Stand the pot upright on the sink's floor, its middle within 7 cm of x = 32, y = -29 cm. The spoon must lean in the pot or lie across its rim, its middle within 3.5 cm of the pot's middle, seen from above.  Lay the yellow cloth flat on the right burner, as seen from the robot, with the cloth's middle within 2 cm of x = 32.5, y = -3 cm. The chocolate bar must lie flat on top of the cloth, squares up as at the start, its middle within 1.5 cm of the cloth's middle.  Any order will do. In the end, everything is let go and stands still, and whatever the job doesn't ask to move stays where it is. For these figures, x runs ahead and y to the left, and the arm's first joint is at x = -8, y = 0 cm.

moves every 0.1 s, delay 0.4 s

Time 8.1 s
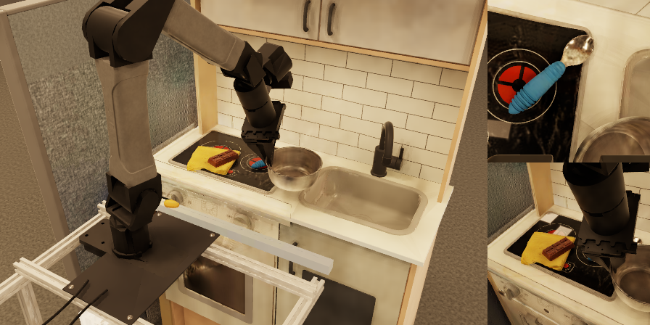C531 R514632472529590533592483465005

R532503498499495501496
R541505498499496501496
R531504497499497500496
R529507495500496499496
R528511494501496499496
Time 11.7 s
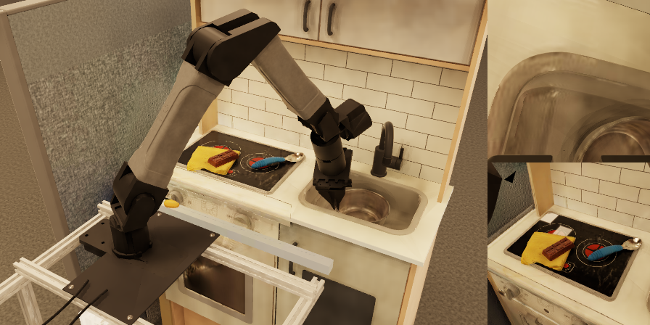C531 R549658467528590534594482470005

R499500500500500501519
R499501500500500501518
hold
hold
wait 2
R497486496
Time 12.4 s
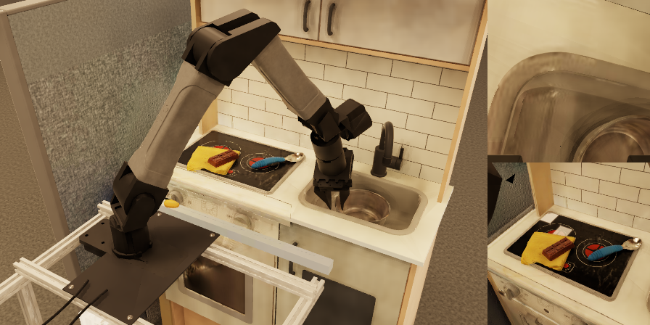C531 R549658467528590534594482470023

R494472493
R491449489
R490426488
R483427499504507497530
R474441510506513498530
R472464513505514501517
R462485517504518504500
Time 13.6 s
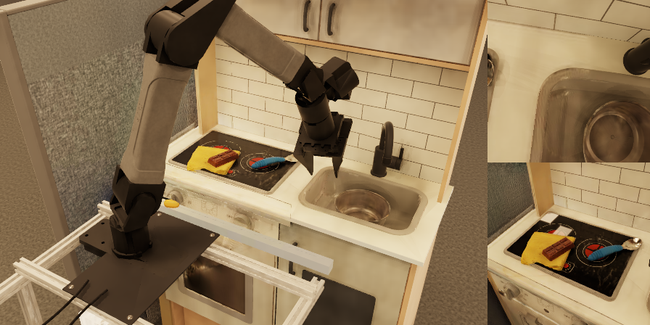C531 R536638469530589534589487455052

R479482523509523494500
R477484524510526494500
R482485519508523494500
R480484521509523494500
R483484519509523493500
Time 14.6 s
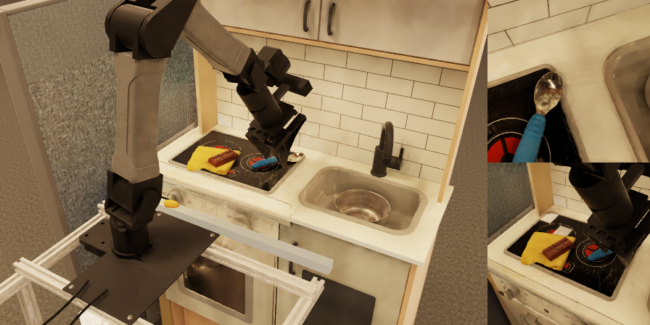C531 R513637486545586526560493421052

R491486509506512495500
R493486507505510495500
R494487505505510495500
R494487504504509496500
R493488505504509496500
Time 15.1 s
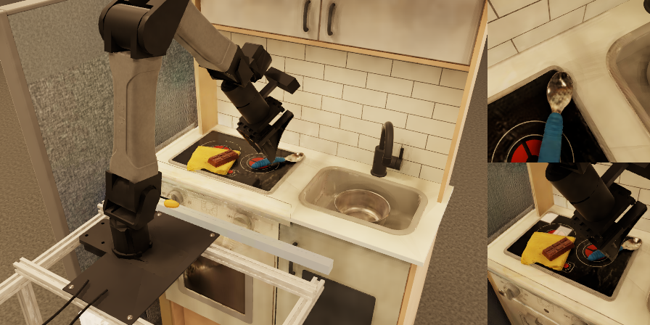C531 R509637490551583523549495413052

R494488504504507496500
R497488502503506496500
R499488501502504497500
R500488499502503497500
R500489500502503497500
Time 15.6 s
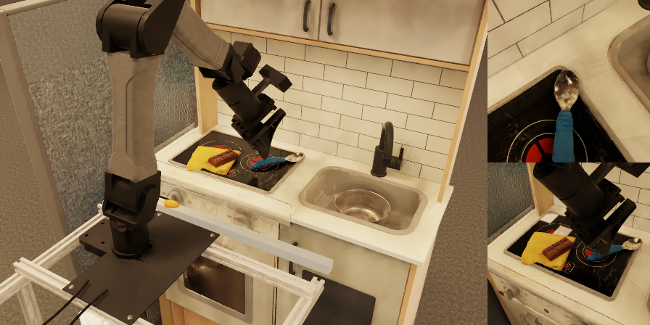C531 R506636492554581521541496409052

R500488501502502497500
R500489501502502497500
R499491501
R500495500
hold
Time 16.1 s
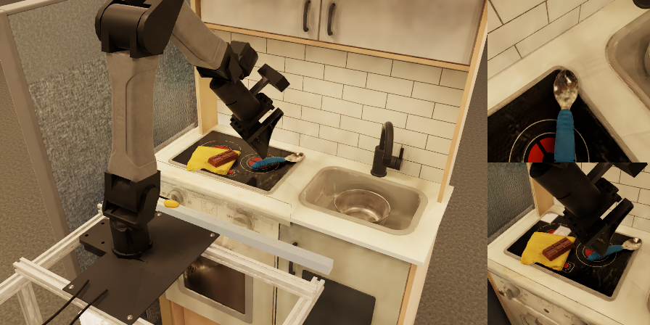C531 R506636492556581520539496408052

hold
R499502499
R499502499
R499502499
hold
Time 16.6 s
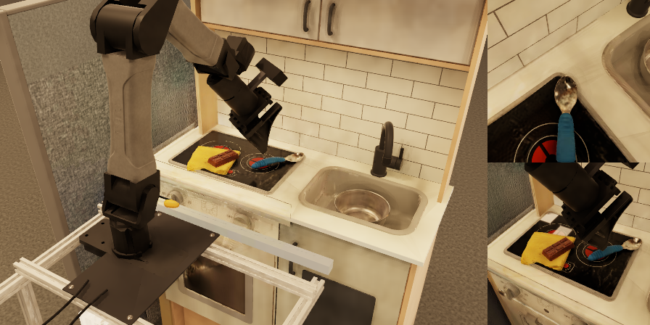C531 R506633493558579521537497407052

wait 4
R510506510503499500500
R521510520506498499500
R521510521506498499500
R525516519504498499500
R527516518503499499500
R525516516502499499500
R521516513
R514512510501498499495
R511510509501498499495
R509509507501498500495
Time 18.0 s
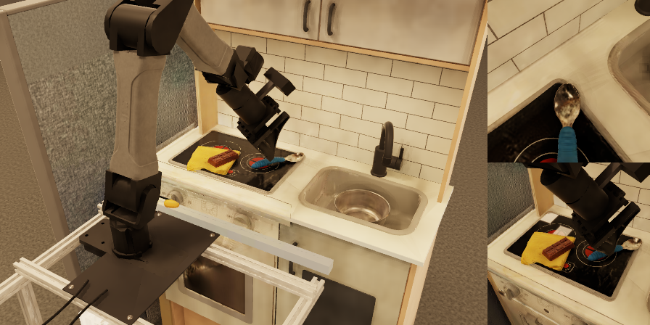C531 R512641496558579521537498407052

R508510506500499500495
R508508505501499500495
R507506505501499500495
R507504506501499500495
R507504505501499500495
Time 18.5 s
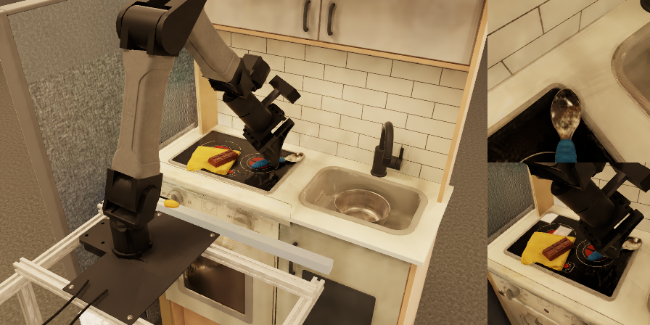C531 R514645496557579520537496407036

R507504505501499500495
R507504505501499500495
R506503505501499500495
R504501505501499500495
R503501504501500500495
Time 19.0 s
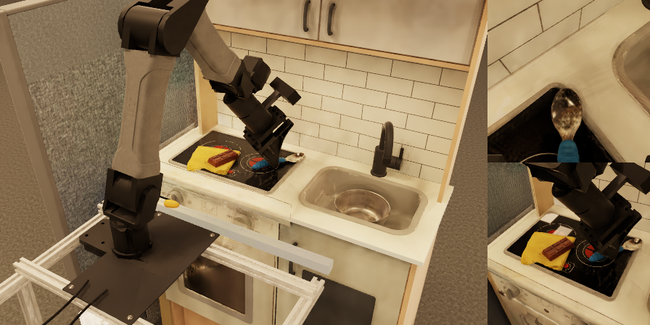C531 R514645496557579520537496407021

R502501501500500500495
R501501500500500500495
R501501500500500500495
R492485496500500500507
R481470492
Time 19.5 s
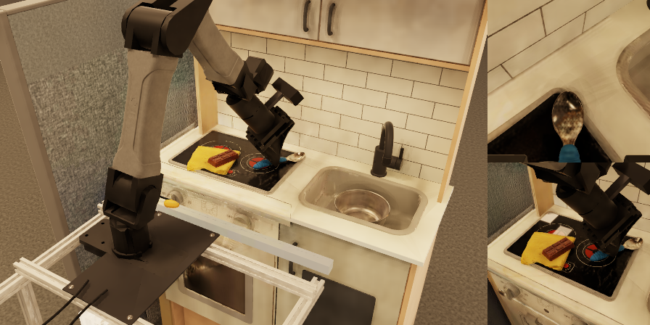C531 R516646497557579521539497408020

R481471491
R485473492
R490483495
R491493493
R491493494
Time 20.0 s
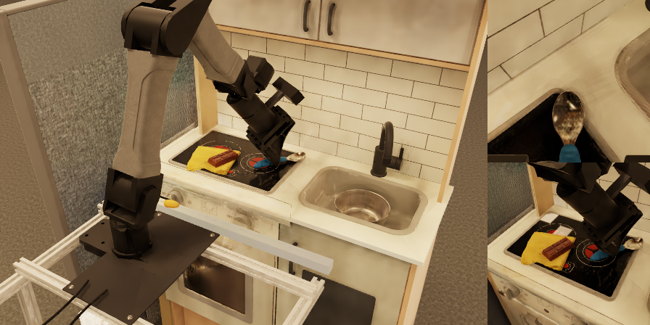C531 R515643496557580521539497408020

R492493495
R493492496
R496493496
R499497497
R500501497
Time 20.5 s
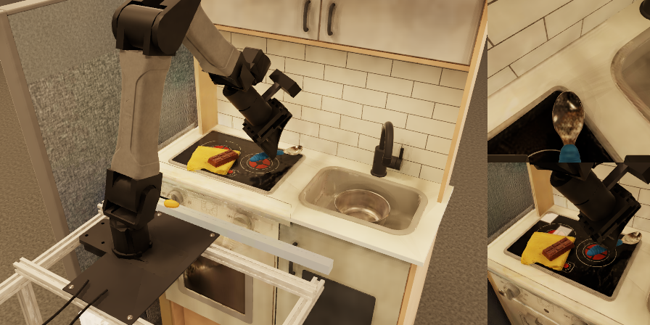C531 R513640496556580521539497408020

R500503498
R500503499
R500502500
hold
hold
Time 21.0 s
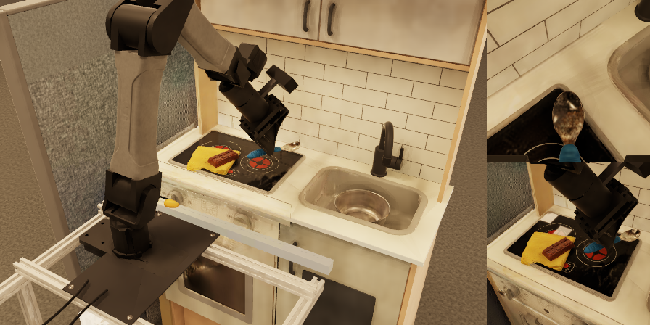C531 R512638495557579521538497408020

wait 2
R507500494501507505500
R514499487502513510500
R519498482504518514500
R524497481506520516500
R520499482507520517500
R515502483507519519500
R514502483509518519500
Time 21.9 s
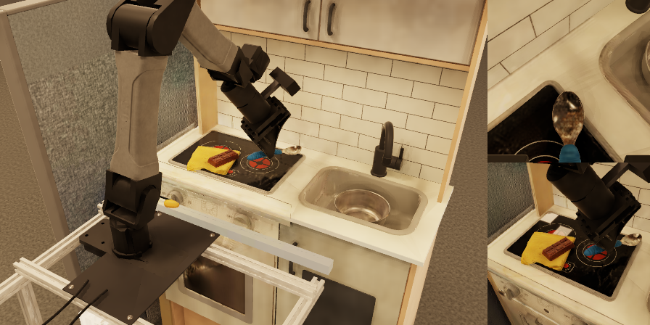C531 R515637492555582516529500404020

R515501483510518519500
R516500483512519518500
R517499485513519518500
R517498486514518517500
R518497486515518516500
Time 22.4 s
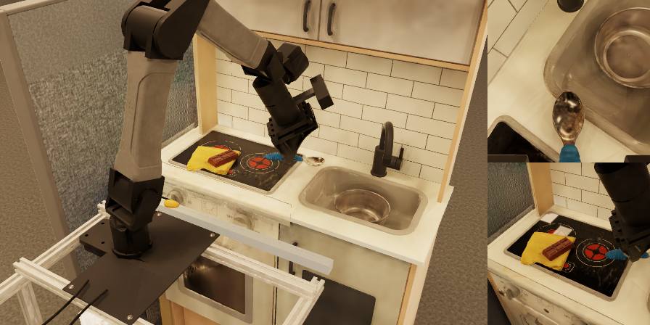C531 R524635483543589511501511401020

R519497486516518515500
R520496486517518514500
R521496487518517513500
R522495487519517512500
R528496490522517509500
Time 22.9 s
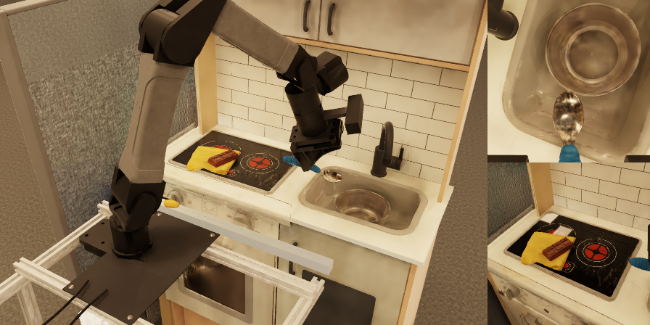C531 R533634474531594514472523407020

R534497493524516507500
R537508501520512502500
R540516510516507498500
R538520515512504496500
R532513515509502495500
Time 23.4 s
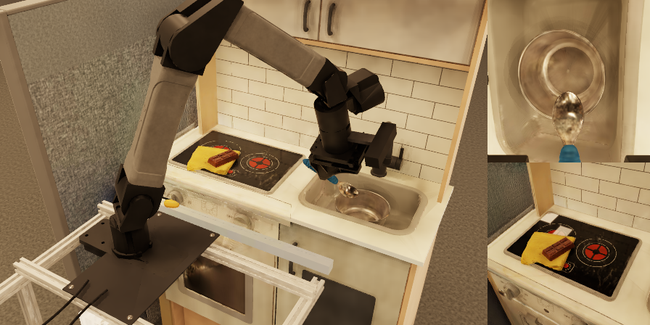C531 R542633465524593526446535423020

R525511513507501496500
R520509511505500497500
R517511510504500498500
R513510508503500499500
R511509507503500500500
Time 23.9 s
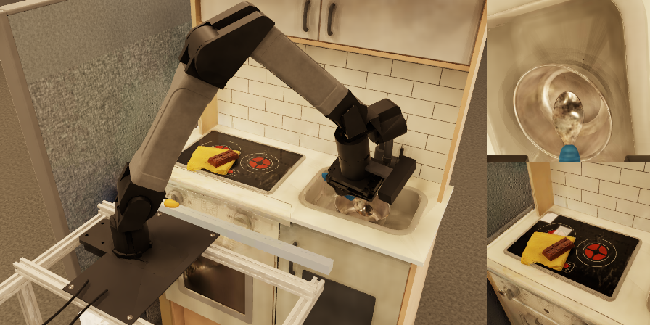C531 R551642465525591533440541432020

R511507507503500499500
R511507508503500499500
R510505507503499499500
R509505507503499499500
R508506508503499499500
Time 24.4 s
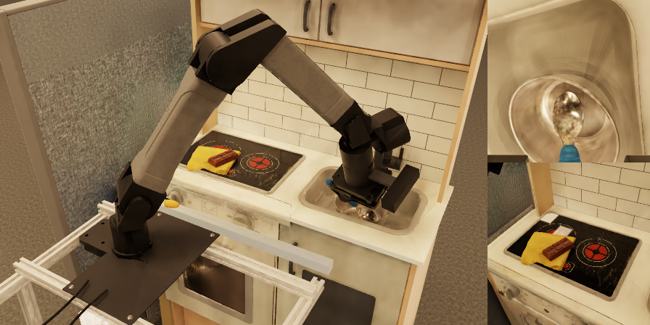C531 R553647466525591533439541433020

R507507508503499500500
R507506508
R507504508
R507500508503499499500
R508499508503499498500
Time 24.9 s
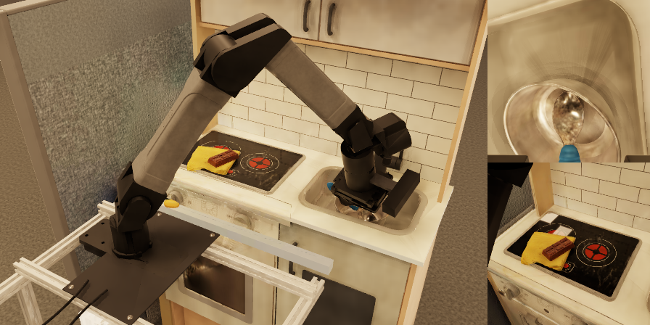C531 R554649466524591533438540433020

R507499508503499498500
R506499507503499499500
R503500504
R502500502
hold
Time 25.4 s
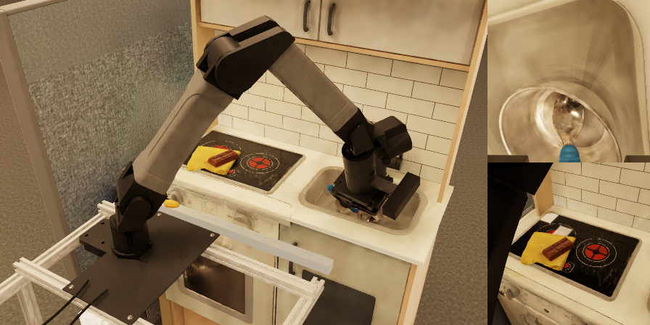C531 R555650467524591534438541433020

hold
hold
R500500499499500500516
R500501499499500500516
R500501499499501500511
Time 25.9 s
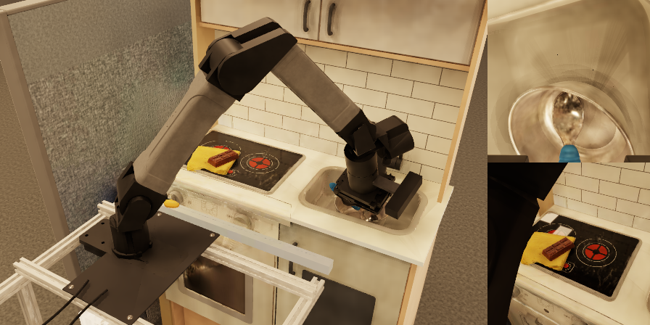C531 R555650468524590536439543433020

R499501499
R499501498
R499501499
R499501499
R499501498
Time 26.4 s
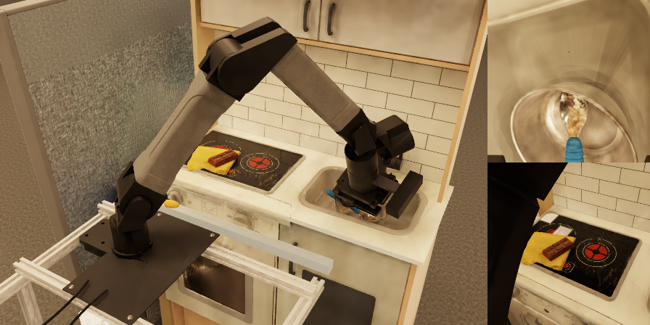C531 R556650468524590536439543433035

R495490495
R491478493
R480459488
R471440484500499500500
R463440490497494498529
R459452498494489497529
R460474499492488499517
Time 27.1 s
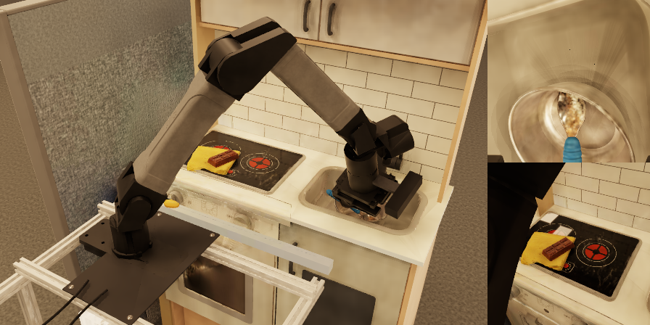C531 R554648467523591535438541433035

R453493504488483500500
R450500507486481499500
R449498508485479496500
R452492509486477493500
R457489508487477490500
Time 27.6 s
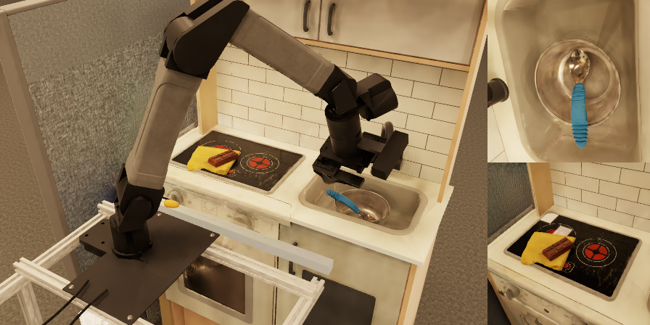C531 R543631468524591533447541426064

R460490506487478489500
R459493506488478489500
R460494506488478488500
R462494506489478487500
R465493507490478486500
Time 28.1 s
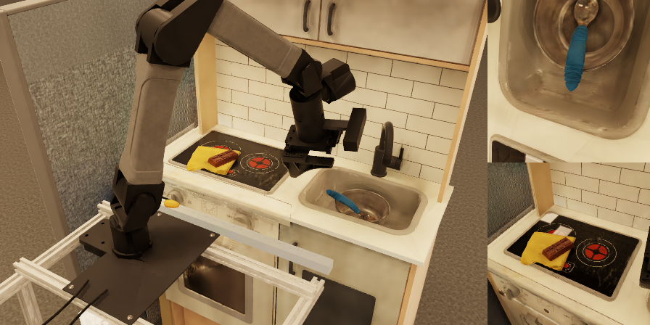C531 R523632476521594525474530408064

R468492508492478485500
R469492509494479484500
R470492509495479484500
R470492510496479483500
R472492511497478483500
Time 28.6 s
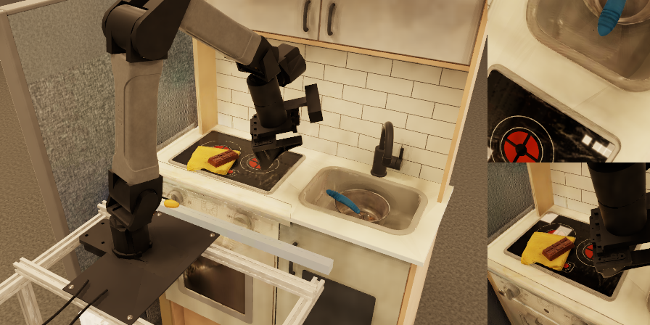C531 R506632481526595519506518402064

R473492511498478483500
R485492507499485487500
R487492506500487488500
R488492506501488488500
R487493505501488488500
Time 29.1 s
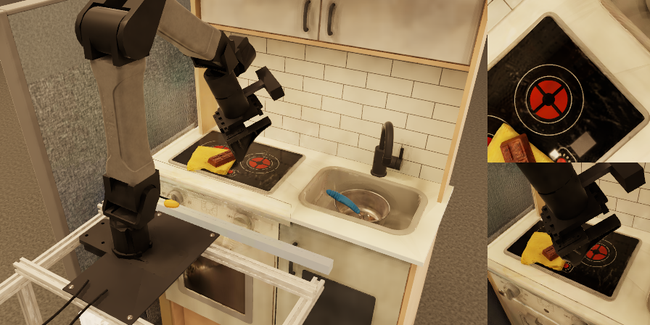C531 R490632486536591523538508408064

R489493504501490491500
R494493503502492492500
R496493502502493493500
R494493501502493493500
R493493502501493494500
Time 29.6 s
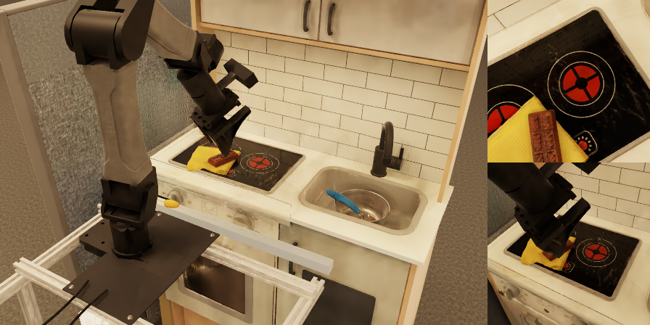C531 R482631490541587528554502416064

R494493502502493494500
R495494502502494495500
R494494501502494495500
R496494500501495495500
R499494499501496496500
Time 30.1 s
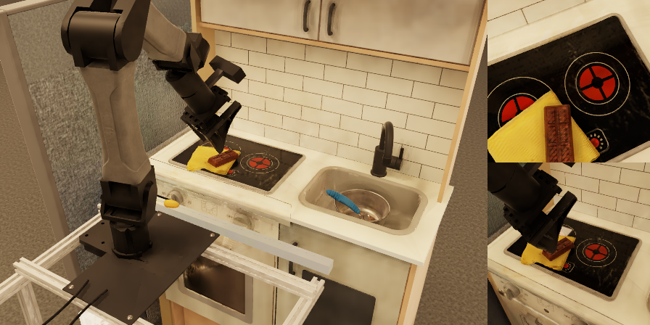C531 R480631491544584532560499420064

R501494498501498497500
R502495497501499498500
R502495497
R502495497
R502496498
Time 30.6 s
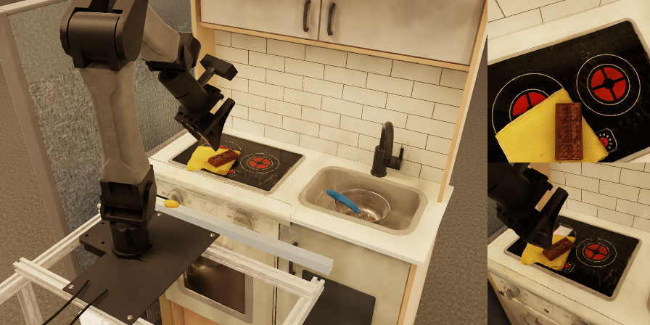C531 R478631492545583534564498423064

R501498498
hold
hold
hold
hold
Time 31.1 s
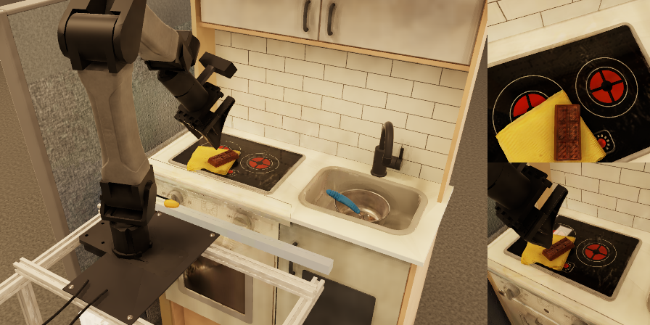C531 R478630492545582536565498424064

hold
R507503514505499499500
R513507527509499499500
R514508531510499499500
R516519526505499500500
R516527519500499501500
R511523513
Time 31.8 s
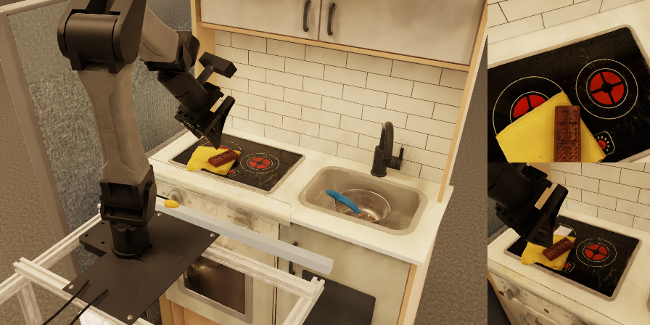C531 R479629494547580539565499424064

R508522507497499502500
R505518506498498502500
R503514506
R502516503498499503495
R500516502498499503495
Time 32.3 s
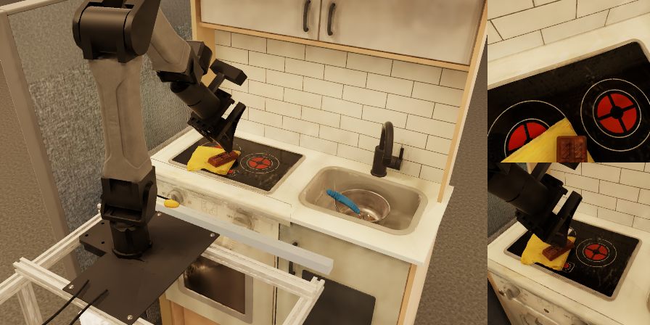C531 R485637499548579539564499423064

R500517499497499503495
R499519497496499503495
R498517496496499503495
R498514497497499503495
R498512498497499503495
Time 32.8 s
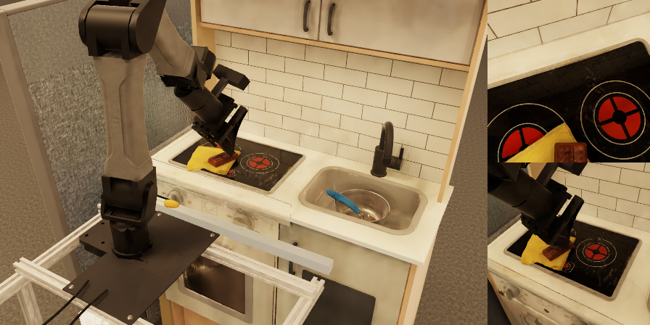C531 R486640500548579539565498424058

R498511498498500503495
R498510499498500503495
R498510499498500503495
R498509499498500503495
R499505499499500502495
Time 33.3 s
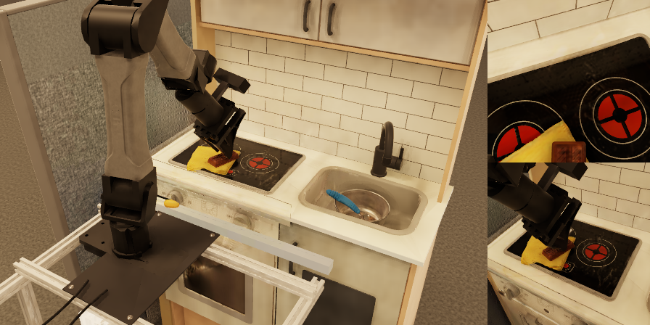C531 R486641499548579538565497424046

R499501500500500501495
R499500500500500501495
R499500500500500500495
R500500500499500500495
R500500500500500500495
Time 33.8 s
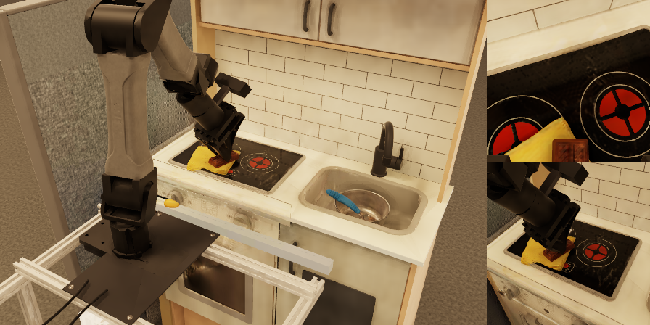C531 R486644498546581536565497424032

R500500500500500500495
R500493500500500500508
R500485500
R500486500
R500486501
